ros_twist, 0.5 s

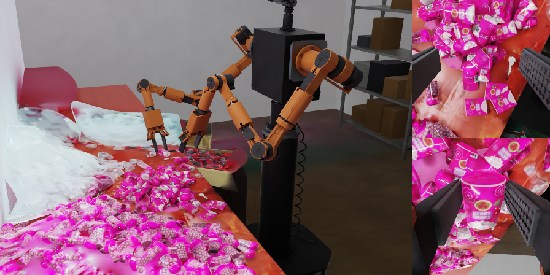R 480 -298 136, -12 43 -90, -97 -24 2, 41. L 445 26 251, 19 -36 -91, -90 -43 -1, 72. Camera 948 1616 910, -32 -88 -34, -94 34 0

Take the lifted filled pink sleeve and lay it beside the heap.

right_twist: {linear: {x: -0.079, y: -0.288, z: -0.084}, angular: {x: -0.06, y: -0.03, z: -0.08}}
right_gripper: {position: 0.028}
left_twist: {linear: {x: 0.000, y: 0.000, z: 0.000}, angular: {x: 0.00, y: 0.00, z: 0.00}}
left_gripper: {position: 0.073}
